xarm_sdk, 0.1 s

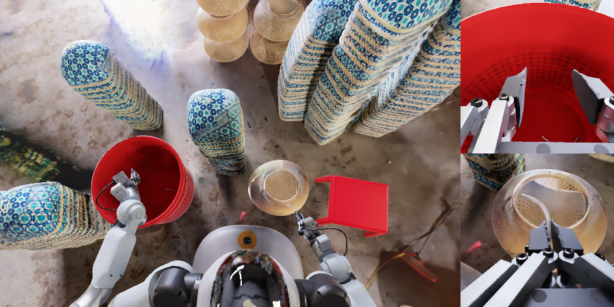R 247 -228 356, 70 32 -64, 41 -91 -1, 5. L 393 574 464, 64 47 -61, 59 -81 0, 44. Camera 177 12 1507, 29 7 -95, 4 -100 -6
right.set_servo_cartesian([246.6, -227.7, 356.4, -179.1, -50.4, 23.7])
right.set_gripper_position(45)
left.set_servo_cartesian([392.6, 574.4, 464.3, 179.9, -52.1, 36.3])
left.set_gripper_position(402)

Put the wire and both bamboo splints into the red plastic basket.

right.set_servo_cartesian([252.0, -221.4, 359.4, -178.4, -50.4, 24.0])
right.set_gripper_position(0)
left.set_servo_cartesian([392.7, 574.2, 464.4, 180.0, -52.1, 36.2])
left.set_gripper_position(413)
